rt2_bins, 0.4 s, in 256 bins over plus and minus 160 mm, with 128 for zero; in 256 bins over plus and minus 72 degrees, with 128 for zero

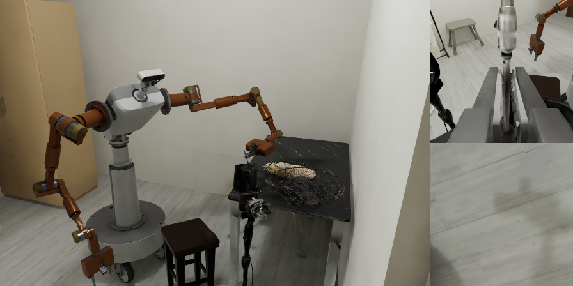R 392 -428 -340, 12 0 -99, 1 -100 0, 84. L 757 351 211, -16 -95 -28, -98 18 -5, 4. Base. Camera 1726 -1079 920, -61 72 -34, 76 65 0

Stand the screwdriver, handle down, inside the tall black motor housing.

0 128 128 128 128 128 128 0 120 130 69 127 129 128 255 128 128 128
